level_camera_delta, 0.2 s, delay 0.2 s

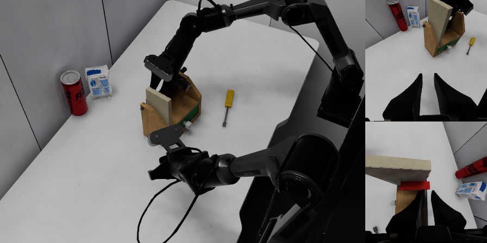R -78 887 839, -46 81 -36, -78 -18 59, 17. L -32 891 620, -28 71 65, 92 0 40, 26. Camera 1023, 0 77 64, 100 0 0

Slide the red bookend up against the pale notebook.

R501500498499500500500 L500500500500500500501
